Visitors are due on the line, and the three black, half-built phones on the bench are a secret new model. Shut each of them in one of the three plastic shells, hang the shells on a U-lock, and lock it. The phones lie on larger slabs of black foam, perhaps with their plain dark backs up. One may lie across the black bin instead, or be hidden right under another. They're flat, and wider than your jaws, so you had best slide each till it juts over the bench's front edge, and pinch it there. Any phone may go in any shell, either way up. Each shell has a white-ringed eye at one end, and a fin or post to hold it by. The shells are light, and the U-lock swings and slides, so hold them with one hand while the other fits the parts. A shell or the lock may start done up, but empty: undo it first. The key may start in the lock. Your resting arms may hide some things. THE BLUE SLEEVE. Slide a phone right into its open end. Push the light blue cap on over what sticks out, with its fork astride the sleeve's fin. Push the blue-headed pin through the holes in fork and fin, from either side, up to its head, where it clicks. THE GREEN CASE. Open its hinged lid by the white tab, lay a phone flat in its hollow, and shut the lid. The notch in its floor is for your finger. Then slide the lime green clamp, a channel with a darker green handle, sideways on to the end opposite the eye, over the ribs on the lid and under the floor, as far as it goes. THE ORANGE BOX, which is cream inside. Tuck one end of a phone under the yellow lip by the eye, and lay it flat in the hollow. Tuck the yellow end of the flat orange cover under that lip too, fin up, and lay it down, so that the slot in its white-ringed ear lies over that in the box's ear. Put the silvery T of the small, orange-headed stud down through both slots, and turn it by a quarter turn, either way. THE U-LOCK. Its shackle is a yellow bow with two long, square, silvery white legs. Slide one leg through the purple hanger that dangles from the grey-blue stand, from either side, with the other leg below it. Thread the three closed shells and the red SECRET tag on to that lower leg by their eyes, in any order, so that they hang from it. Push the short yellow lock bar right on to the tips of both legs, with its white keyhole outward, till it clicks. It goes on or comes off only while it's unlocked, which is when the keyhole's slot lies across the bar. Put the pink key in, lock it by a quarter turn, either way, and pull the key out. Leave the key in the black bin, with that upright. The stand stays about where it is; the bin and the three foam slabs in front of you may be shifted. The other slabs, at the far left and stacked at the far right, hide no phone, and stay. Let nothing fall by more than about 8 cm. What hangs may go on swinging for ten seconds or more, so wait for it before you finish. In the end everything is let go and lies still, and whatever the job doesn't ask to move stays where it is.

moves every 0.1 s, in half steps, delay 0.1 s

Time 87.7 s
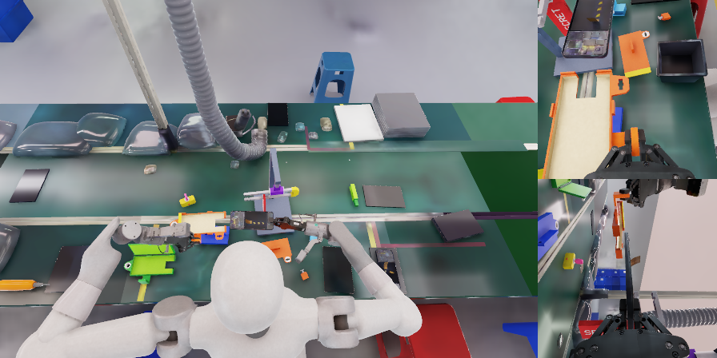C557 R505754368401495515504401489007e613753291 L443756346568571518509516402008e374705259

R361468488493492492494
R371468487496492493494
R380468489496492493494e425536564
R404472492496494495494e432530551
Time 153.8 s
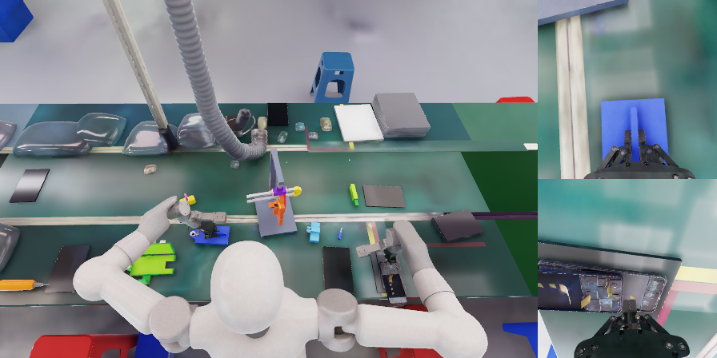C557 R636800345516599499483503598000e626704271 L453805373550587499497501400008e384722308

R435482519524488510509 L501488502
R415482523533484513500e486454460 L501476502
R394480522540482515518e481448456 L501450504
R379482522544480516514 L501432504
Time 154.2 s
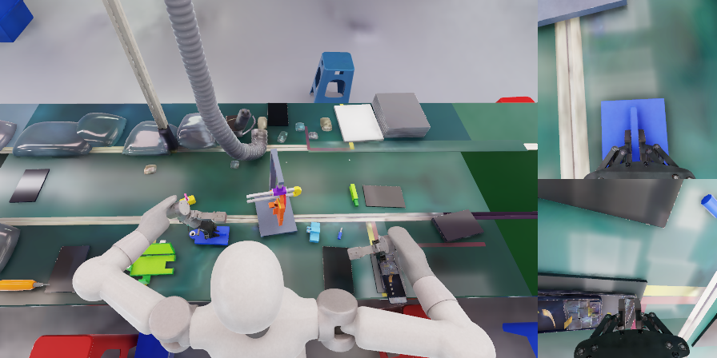C557 R619795351506597523474480594013e624697263 L453802372549587498497500400008e384721307

R369482521545478518516 L507426502
R369480523545478518509 L514430498506500498493
R374480524545480518505 L531430485509498495493
R379482522543480519500 L542430473511498495493
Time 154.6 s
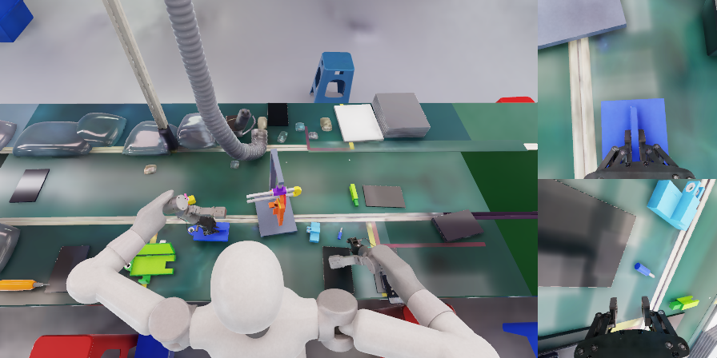C557 R592791357488583554465445576031e622692257 L455789371550587500498502400008e382718305

R397484517542486521500 L552426464515498494493
R410486512542494523500 L557420460515498494493
R426490505540502522500 L548432465513500494493
R436492502536504525500e517532551 L539444476511500495493
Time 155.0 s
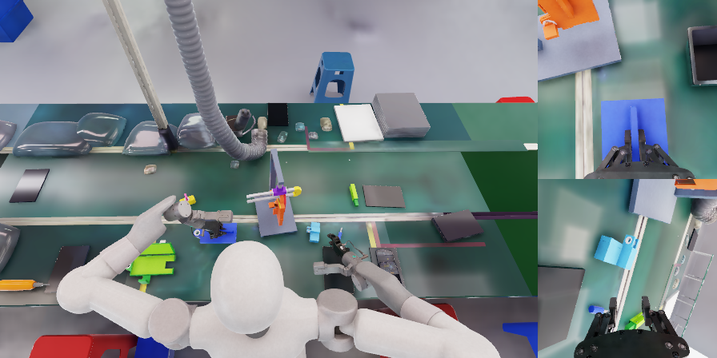C557 R572786362472557577471418550031e623695260 L466775363554584508500510400008e379715299

R448492499534508523500e519540559 L525462485508498498493
R453496495532508524500 L516474491506500498493
R460498497530508525500 L508486498
R464498498529510523500 L501492504
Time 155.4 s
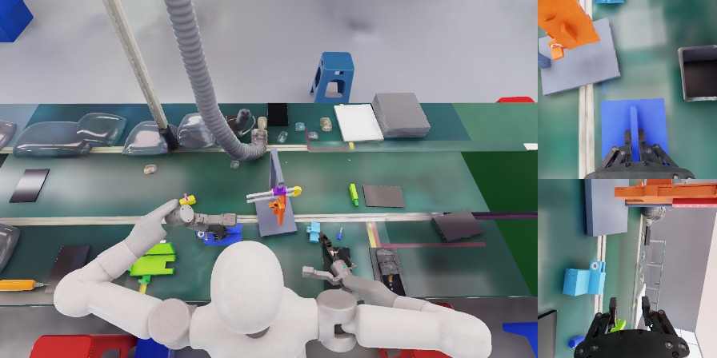C557 R562782363470528591489404526031e626704271 L470769360555583512501514401008e378714296

R462496497532510524500 L499494504
R458496491533508526500 L501494504
R461500482529506527500 L501494504
R465502473527504528500 L501496502
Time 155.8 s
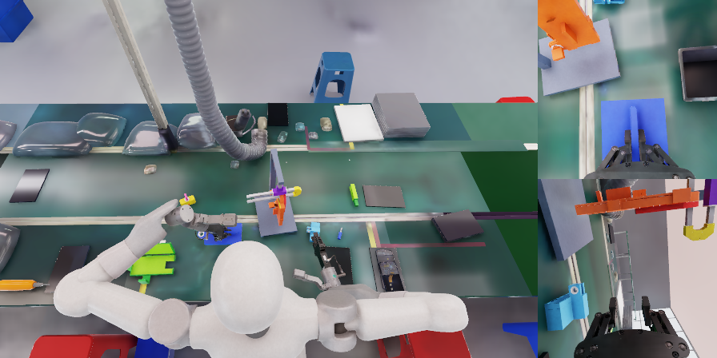C557 R556779363474502597507400504031e626719283 L470769360555583512501514401008e378714296

R476508461519498524500 L501498502
R484512453510494520500
R505524430498490515500
R512530411489484514500
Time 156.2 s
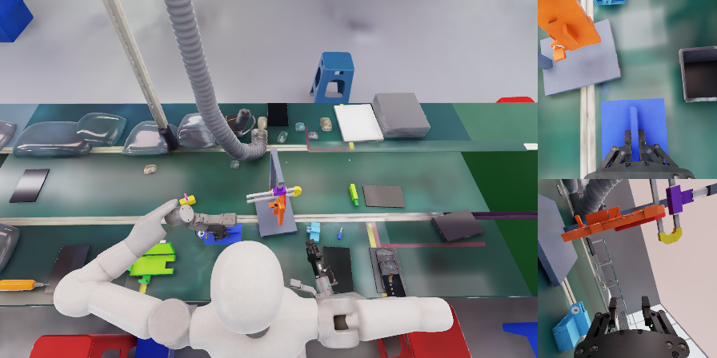C557 R551779354473482595526404489031e624733282 L471768360555582512501514401008e378714296

R520536390485478513500
R523538372484474515500
R526544359480470516500
R528548346478468517500e484456373
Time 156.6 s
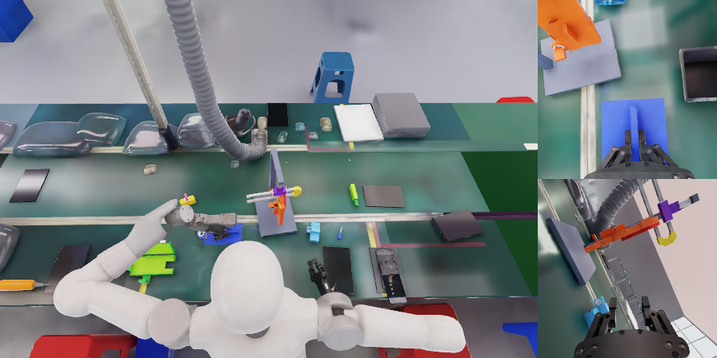C557 R552783334460484590538408500031e624729267 L471768360555582512501514401008e378714296

R531546349477470515500e476460376
R537544362480476510500e467466378
R541536405484490503500
R540524436492496500500
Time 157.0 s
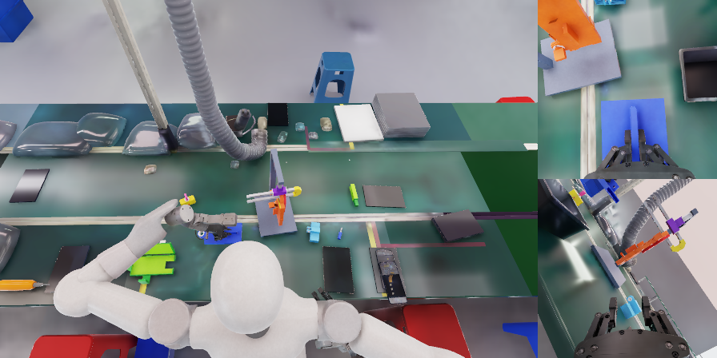C557 R557790307444489582546414520031e620723245 L471768360555582512501514401008e378714296

R549520454495504497500e443490404
R564520469496514493500
R580520481497524484500
R597520491500532479500
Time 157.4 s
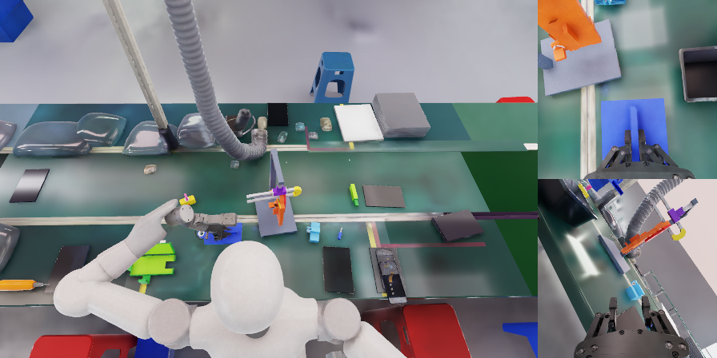C557 R567794298447493585545414522031e609721228 L471768360555582512501514401008e378714296

R617520493501540475500e442498442
R634520494500546471500
R640522495499548469500
R638524495499546469500e436528458
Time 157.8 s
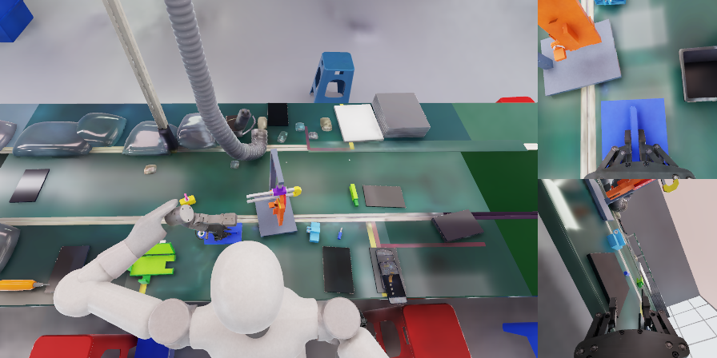C557 R588797298470500595536407511031e600720219 L471768360555582512501514401008e378714296

R634524496499546469500e428544459
R638518495502548470500
R622516498502542472500
R604516499502536477500e452558491
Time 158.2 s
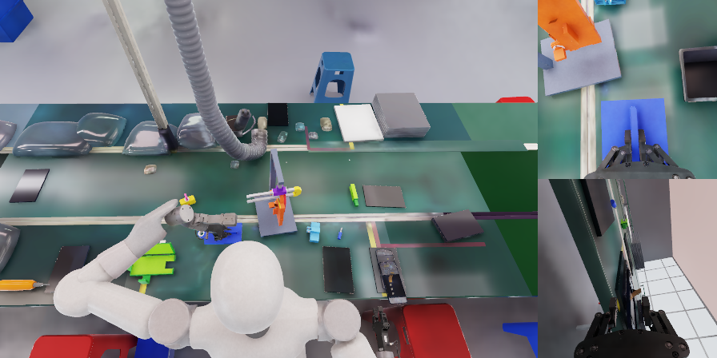C557 R620803296507503600515401502031e588727212 L471768360555582512501514401008e378714296

R581512499501528483500e452556493
R568506497502524485500
R546504499501516489500
R531504499500510494500
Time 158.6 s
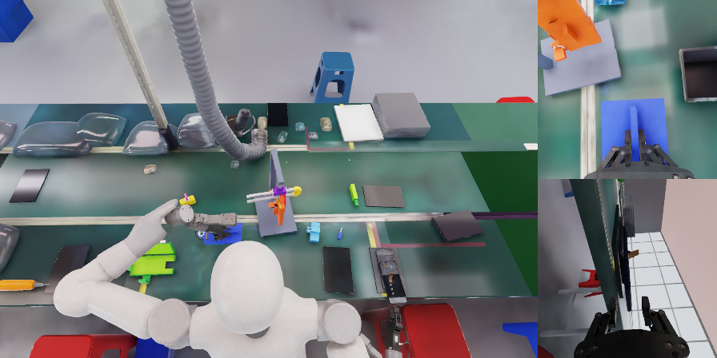C557 R635805296526501597503400500031e581736211 L471768360555582512501514401008e378714296

R516504499499506496500e484520501
R506502500e483516499
hold
hold
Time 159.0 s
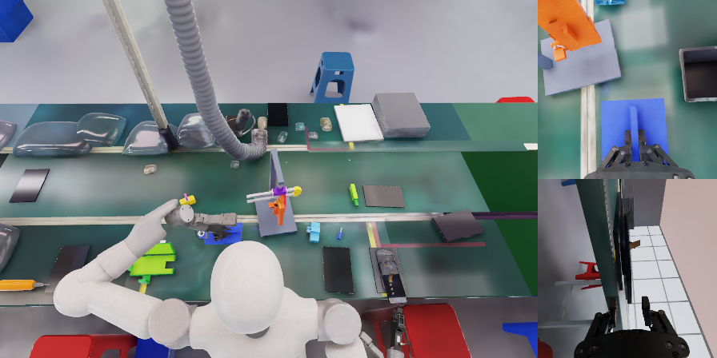C557 R638805295530501596500400501031e579738212 L471768360555582512501514401008e378714296

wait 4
R501500510
R504500520
R507498531
R509496537
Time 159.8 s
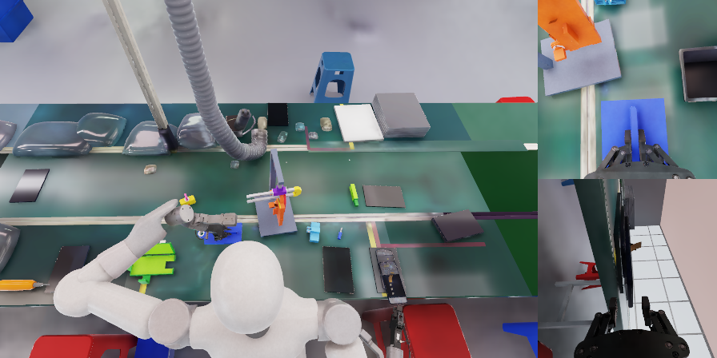C557 R638806298530501595501400501031e579739212 L471768360555582512501514401008e378714296

R509496537502498499500
R509498533e501518510
R509498524e498516507
R507498517
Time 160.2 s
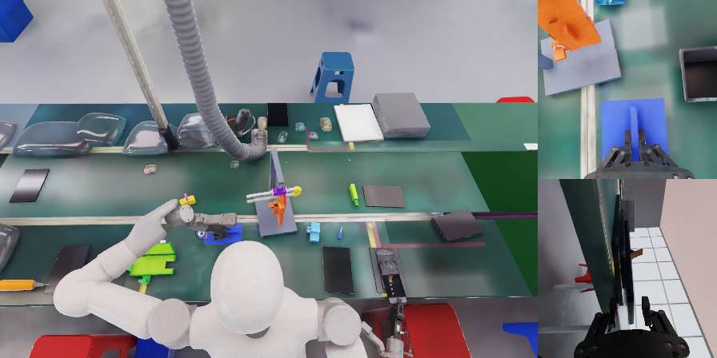C557 R640805305529501596501400500031e580742214 L471768360555582512501514401008e378714296

R503498510500500500468
R503498503500500500468
R502498501500500500481
R502500501500500500494
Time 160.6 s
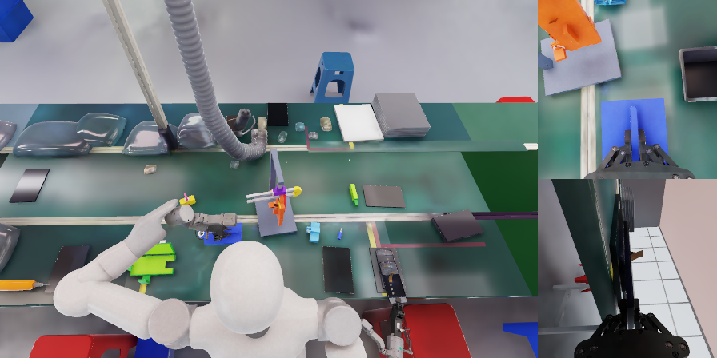C557 R640805307529500596501400500007e580743214 L471768360555582512501514401008e378714296

R502500499500500500494
R502500499500500500494
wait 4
R500486500
R500472500
R494462502501498498494
R488460503501496498494
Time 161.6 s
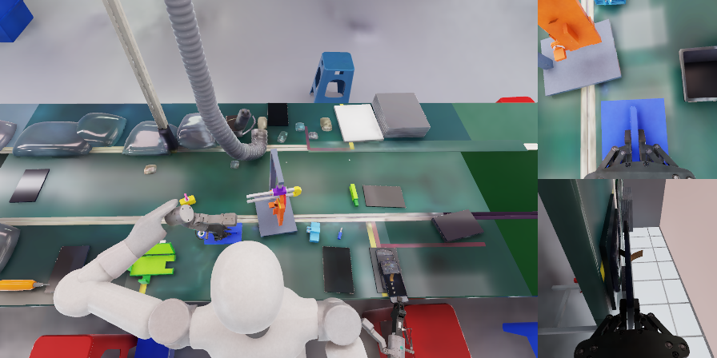C557 R641802307529500596501400500007e580740213 L471768360555582512501514401008e378714296

R468468513499488498494
R450474523499482498494
R421474537501472498494e496488495
R397470549503464497494e499490496
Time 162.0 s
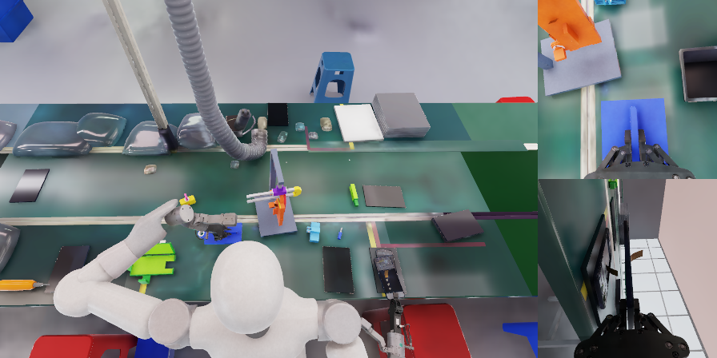C557 R632796311518500598499400501007e580736211 L471768360555582512501514401008e378714296

R388464553505460494494
R379462556503456495494
R376462559503456497494
R373464558503456495494e519500509
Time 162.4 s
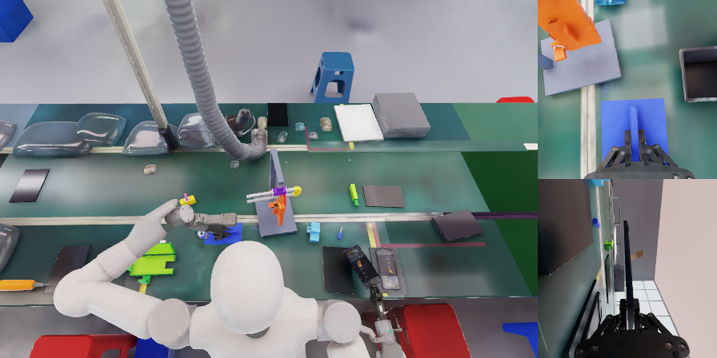C557 R612790320493499600496400498007e583733211 L471768360555582512501514401008e378714296

R373464558503454495494e523508514
R378460560505456496494
R376460561505454494494
R371460558503454495494
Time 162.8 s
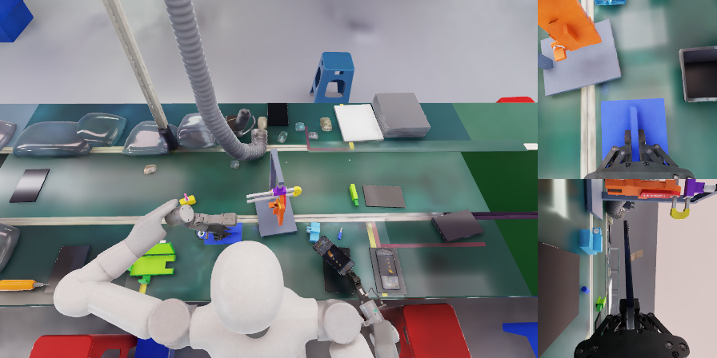C557 R583783334457499590493400496007e590735216 L471768360555582512501514401008e378714296

R371460558503454497494
R371458558505454496494
R374458560505454496494
R375458557505454496494
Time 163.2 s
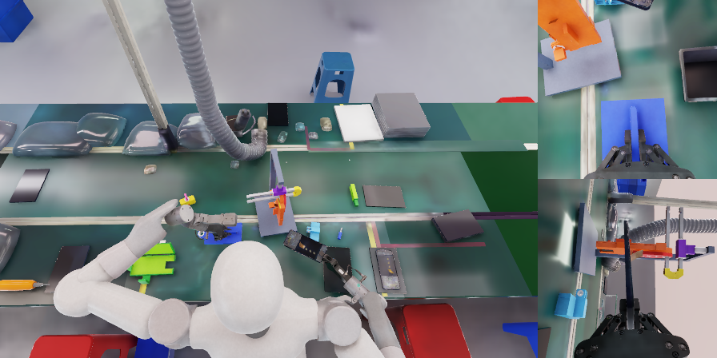C557 R560778344433500575492401493007e601738225 L471768360555582512501514401008e378714296

R387462549505460496494
R400464544505464496494
R419470536505470496494
R434474532505474496494
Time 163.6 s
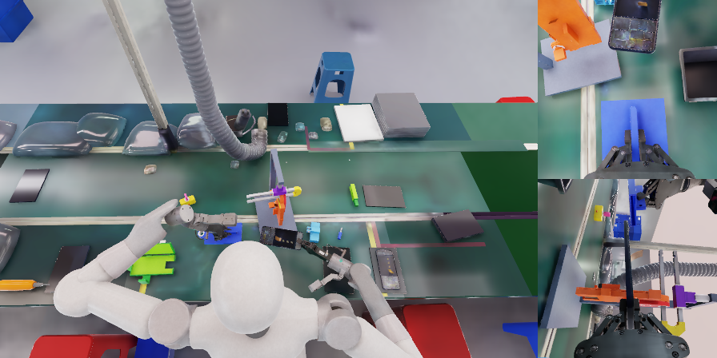C557 R535771355413501550492401489007e613746248 L471768360555582512501514401008e378714296

R441480527504478499494
R446480528504480499494
R458482521504486499494
R471484517504490499494
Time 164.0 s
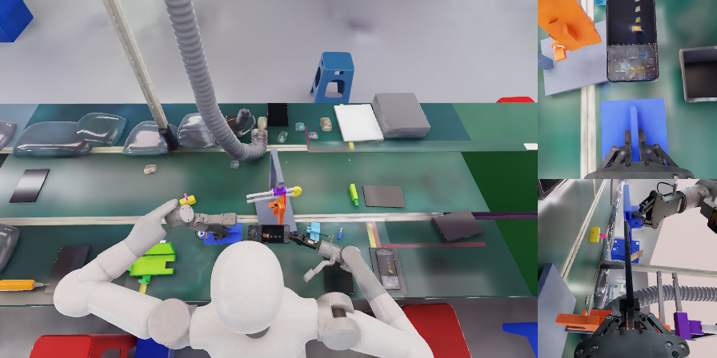C557 R524768360407502536492401487007e616750263 L471768360555582512501514401008e378714296

R485492506
R495492504
R498496501
hold
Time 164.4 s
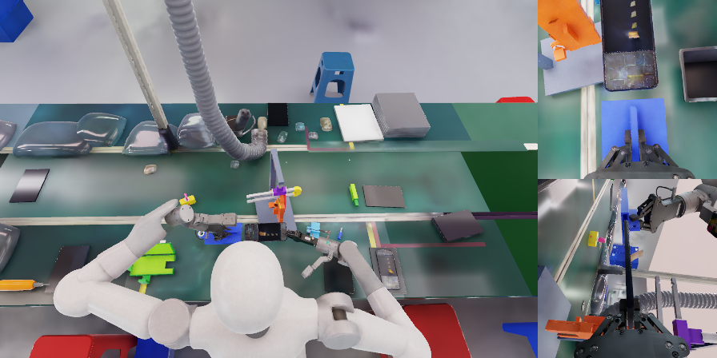C557 R521767361406503533492401486007e615752267 L471768360555582512501514401008e378714296

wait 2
R493500496503502503494
R485502492506504507494
R483502492504502505494
R482502497
R490506501
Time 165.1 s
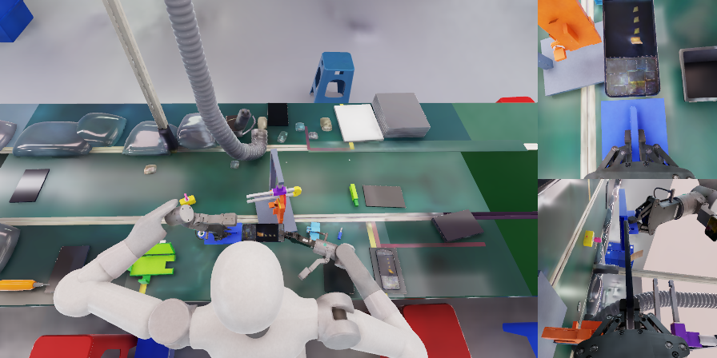C557 R519767360406499535495402483007e613754266 L471768360555582512501514401008e378714296

R496510501
R492506502
R486500502
R488498501
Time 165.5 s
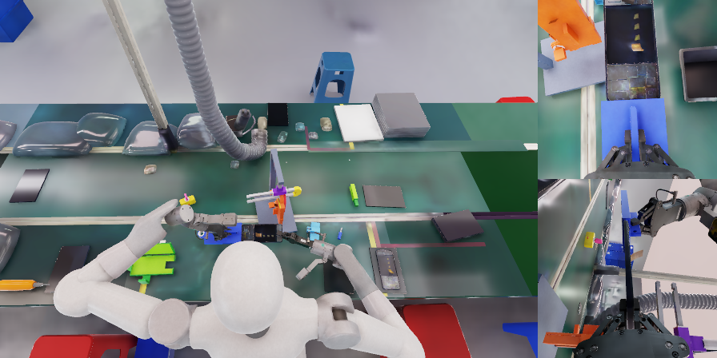C557 R517768361406499535495402483007e612756266 L470768360555582513501514401008e378714296

R491498498
R489498499
R487500500
R487500498
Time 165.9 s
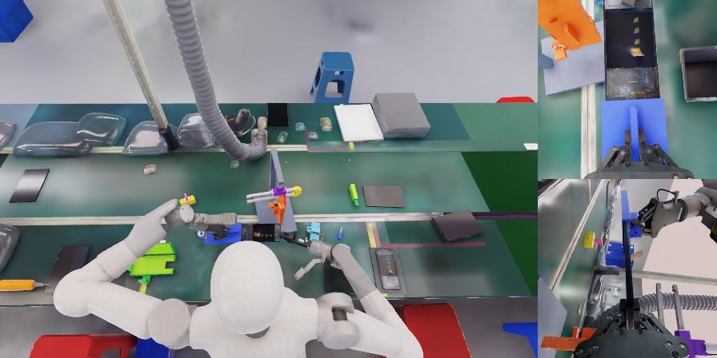C557 R515768361406499535495402483007e612757267 L470768360555582513501514401008e378714296

R487498500
R489498499
R491498498
R494498500
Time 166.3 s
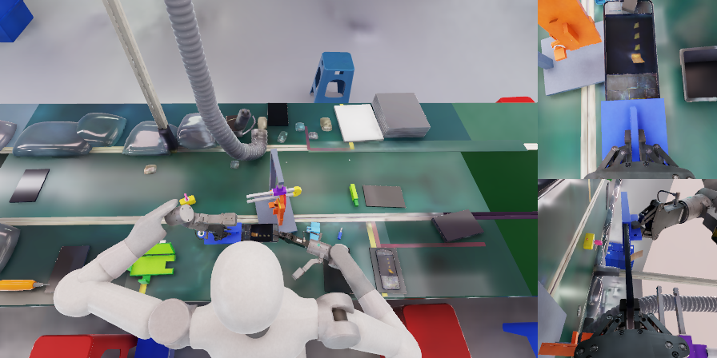C557 R513768361406499535495402483007e611758267 L470768360555582513501514401008e378714296

R496498499
hold
hold
R487500500
R475500499
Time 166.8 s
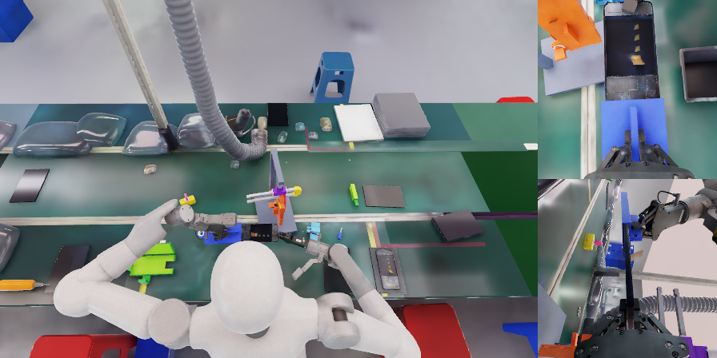C557 R512768361406499535495402483007e610759267 L470768360555582513501514401008e378714296

R465500500
R458500500502500501494
R448500499
R439500497
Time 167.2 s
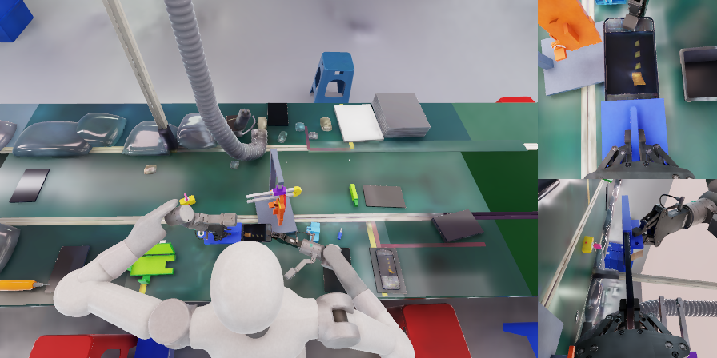C557 R505769361406499535495402483007e607763269 L470768360555582513501515401008e378714296

R435500498
R433500499
R439498499
R445498497
